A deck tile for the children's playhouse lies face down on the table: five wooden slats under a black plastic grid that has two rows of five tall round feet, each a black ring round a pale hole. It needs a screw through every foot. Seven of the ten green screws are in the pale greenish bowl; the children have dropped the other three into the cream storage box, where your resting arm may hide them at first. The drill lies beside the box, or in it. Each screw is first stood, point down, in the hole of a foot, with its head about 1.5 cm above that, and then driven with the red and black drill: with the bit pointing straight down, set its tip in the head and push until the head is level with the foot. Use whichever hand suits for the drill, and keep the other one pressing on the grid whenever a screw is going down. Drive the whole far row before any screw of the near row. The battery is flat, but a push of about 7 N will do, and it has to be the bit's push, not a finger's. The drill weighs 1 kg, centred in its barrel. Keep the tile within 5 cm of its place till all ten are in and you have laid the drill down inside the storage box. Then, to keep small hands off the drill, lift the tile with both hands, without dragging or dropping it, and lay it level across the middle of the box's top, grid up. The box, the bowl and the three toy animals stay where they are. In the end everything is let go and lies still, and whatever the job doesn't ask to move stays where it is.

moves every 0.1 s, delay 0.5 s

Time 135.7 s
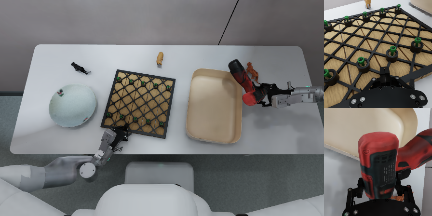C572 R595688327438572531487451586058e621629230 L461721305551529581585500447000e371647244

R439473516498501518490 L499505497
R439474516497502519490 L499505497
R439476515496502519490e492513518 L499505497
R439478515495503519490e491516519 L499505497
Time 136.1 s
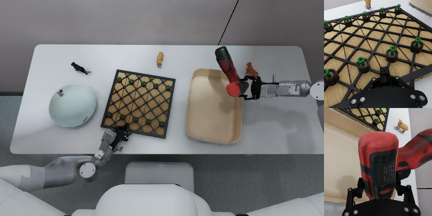C572 R575679332426559532498450587058e620630233 L461721305551529581585500447000e371647244

R438480515494504520490 L499505497
R438483514492503520490 L499505497
R439491512489504520490 L499505497
R440497513487505520490 L499505497
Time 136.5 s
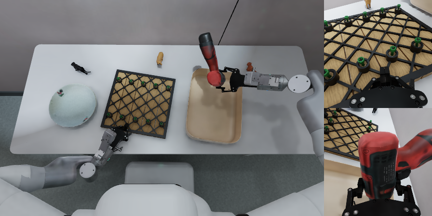C572 R551673338415542531512458590058e617632240 L461721305551529581585500447000e371647244

R449507511486506518490 L499505497
R457514509486506517490 L499506497
R480510507492504510490e488522506 L499506497
R495503504499502504490e495513500 L499506497
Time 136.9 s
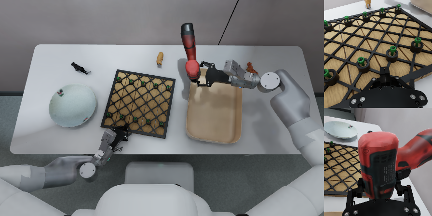C572 R526671344408522532527477593058e612639249 L461721305551529581585500447000e371647244

R503490507503502504490 L499506497
R501486506503501503490 L499506497
R499485504503500503490 L499506497
R499484504503500503490 L499505497
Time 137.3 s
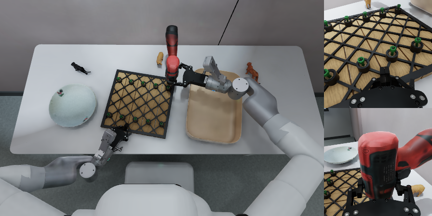C572 R509680347407511535535501594058e606647256 L461721305551529581585500447000e371647244

R499484505503501503490 L499505497
R500484505503501503490 L499505497
R500488503 L499505497
R500493501 L499505497
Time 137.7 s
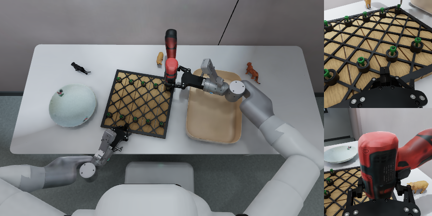C572 R510682347407511536536502593058e605650256 L461721305551529581585500447000e371647244

R500496501 L499505497
R500497500 L499505497
R500498500 L499505497
L499505497
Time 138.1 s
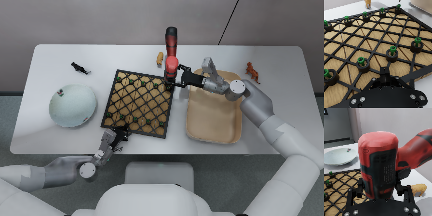C572 R510679348407508537537500593058e605650256 L461721305551529581585500447000e371647244

L499505497
L499505497
R502504501 L499505497
R504508502 L499505497
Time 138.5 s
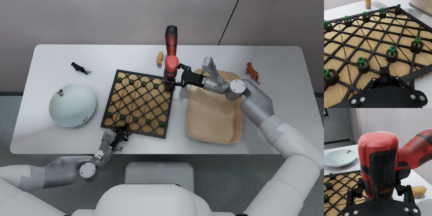C572 R509678348407508537537500593058e605650256 L461721305551529581585500447000e371647244

R503512501 L499506497
R500513499 L499506497
R499513498 L499506497
R499513497 L499506497
R500516497498499498490 L499506497
R500519498498499498490 L499506497
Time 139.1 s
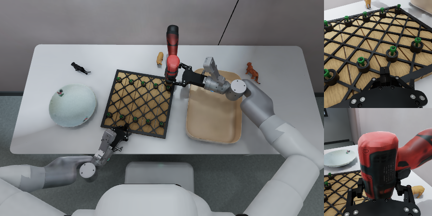C572 R511679349408507537537500593058e605650256 L461721305551529581585500447000e371647244

R500521498498500498490 L499506497
R500525497497500497490 L499506497
R501522496497500497490 L499505497
R501516496498500498490 L499505497
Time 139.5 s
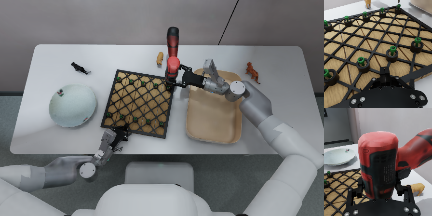C572 R511682349407507537537500593058e604652256 L461721305551529581585500447000e371647244

R501513497 L499505497
R501513497498499498490 L499505497
R501512497498499498490 L499505497
R501512497498500498490 L499505497
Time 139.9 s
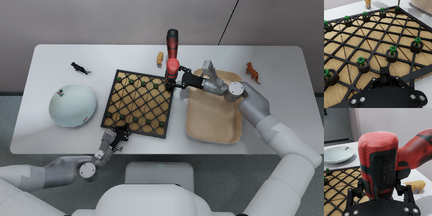C572 R511686349407508537537500593058e603653257 L461721305551529581585500447000e371647244

R501511497 L499505497
R501510497 L499505497
R501510497 L499505497
R497495501499499499490 L499505497
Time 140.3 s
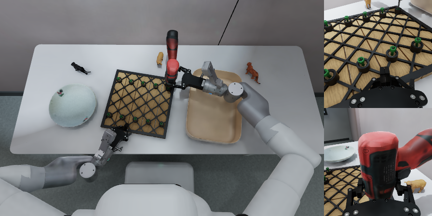C572 R511686349407507537537500593058e603653257 L461721305551529581585500447000e371647244

R493480505500499500490 L499505497
R483473505 L499505497
R473467504 L499505497
R462469503502499502490 L499505497
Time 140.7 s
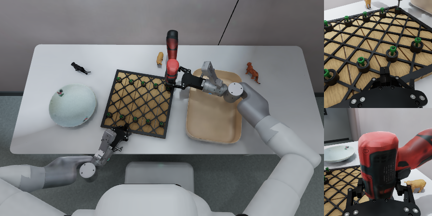C572 R511686349408507537537500593058e603653257 L461721305551529581585500447000e371647244

R458475503502499501490 L499505497
R469482503 L499505497
R481488501 L499505497
R492494503 L499506497
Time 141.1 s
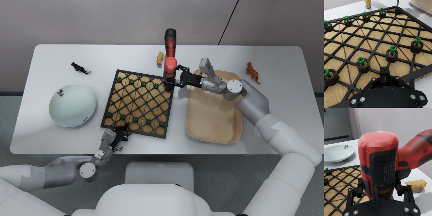C572 R506683351408511537538501593058e602651259 L461721305551529581585500447000e371647244

R496496503 L499506497
R498494502 L499506497
R497490501 L499506497
R497487501502500502490 L499506497
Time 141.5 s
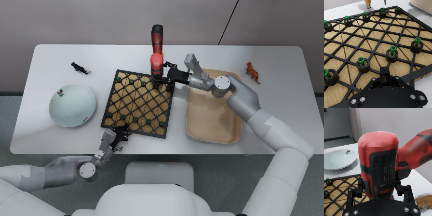C572 R494681352408512537537501593058e598651263 L461721305551529581585500447000e371647244

R497487501502500502490 L499506497
R497487501502499502490e499503499 L499506497
R497487502502499502490e499504500 L499505497
R498489502 L499505497
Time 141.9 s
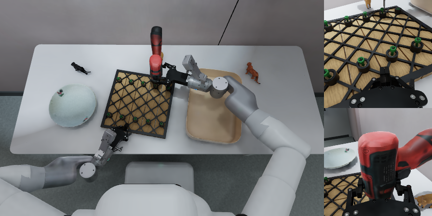C572 R495683352408512537537501593058e597652263 L461721305551529581585500447000e371647244

R499494501 L499505497
R499496501 L499505497
R499496500 L499505497
R499498500 L499505497
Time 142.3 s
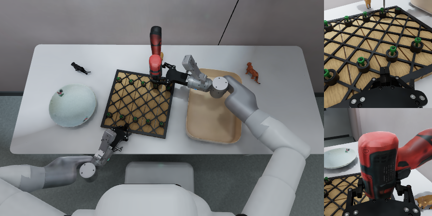C572 R494681352408511537537500593058e597653263 L461721305551529581585500447000e371647244

L499505497
L499505497
L499505497
L499505497
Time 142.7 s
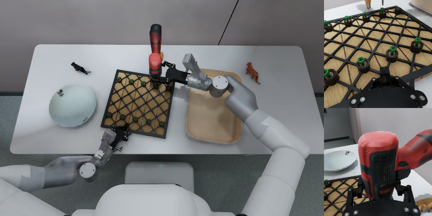C572 R494679352408510537537500593058e597653263 L461721305551529581585500447000e371647244

L499505497
R501505500 L499505497
R501510500 L499505497
R501511500 L499506497
R500509499 L499506497
R501512498499500499490 L499506497
R502515498 L499506497
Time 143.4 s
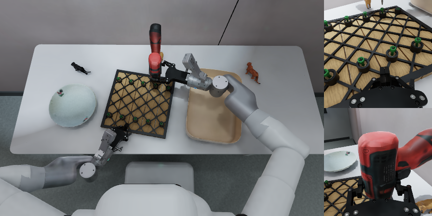C572 R494680352407510536537500593058e597653263 L461721305551529581585500447000e371647244

R503521497 L499506497
R503526497497500498490 L499506497
R502520497497500497490 L499506497
R501512497 L499506497
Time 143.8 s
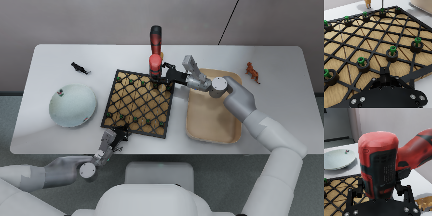C572 R494683353407510537537500593058e596655263 L461721305551529581585500447000e371647244

R501512497 L499506497
R502512497 L499506497
R502512497 L499506497
R502513497 L499505497
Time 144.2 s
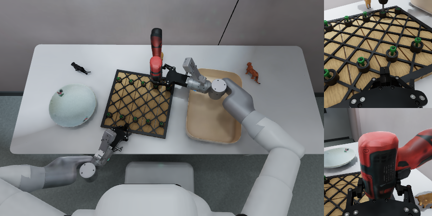C572 R494686353407510537537500593058e595656263 L461721305551529581585500447000e371647244

R502512497 L499505497
R502512497 L499505497
R497496501499500499490 L499505497
R493480504500500500490 L499505497
R484473504 L499505497
R476468503503500503490 L499505497
R466472503503499503490 L499505497
R461479503502499503490 L499505497
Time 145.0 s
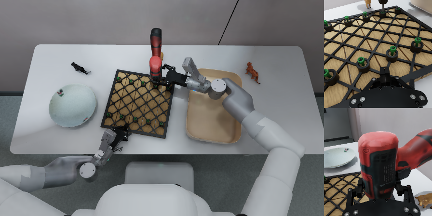C572 R494686353408511537537501593058e595655264 L461721305551529581585500447000e371647244

R472486503502500503490 L499505497
R485492503 L499505497
R496498505 L499505497
R498501502 L499505497
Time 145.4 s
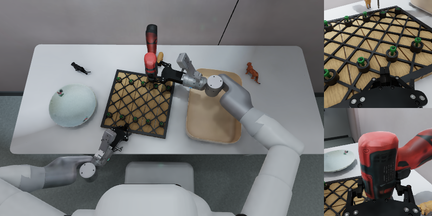C572 R486680354408512537537501593058e593654266 L461721305551529581585500447000e371647244

R498498501 L499505497
R498494500 L499505497
R498491501 L499506497
R498491501 L499506497
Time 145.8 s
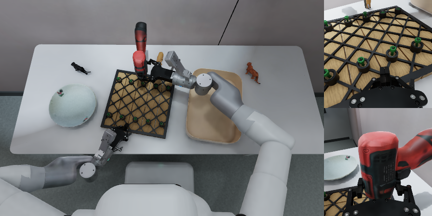C572 R478680355408511537537500593058e588655269 L461721305551529581585500447000e371647244

R498491501 L499506497
R498491501 L499506497
R499492501 L499506497
R499493501 L499506497
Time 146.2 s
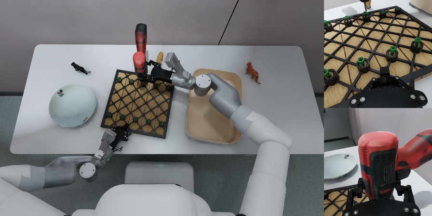C572 R479682355408511537537501593058e588656269 L461721305551529581585500447000e371647244

R499495501 L499506497
R499497500 L499506497
L499506497
L499506497
L499505497
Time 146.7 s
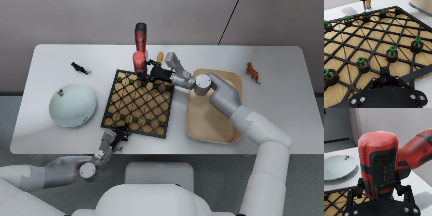C572 R478680355408509537537500593058e587656269 L461721305551529581585500447000e371647244

L499505497
L499505497
L499505497
R501505500 L499505497
R501510500 L499505497
R501514499 L499505497
R501515498 L499505497
R502517499499500498490 L499505497
R503520499498500497490 L499505497
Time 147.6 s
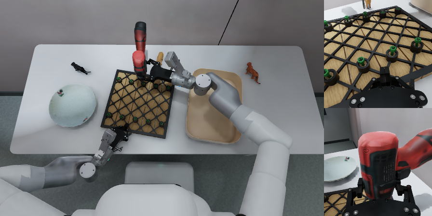C572 R478679355407508537537500593058e587656269 L461721305551529581585500447000e371647244

R503521499498500498490 L499505497
R503526498498500497490 L499506497
R503524497497500497490 L499506497
R502518497498500497490 L499506497
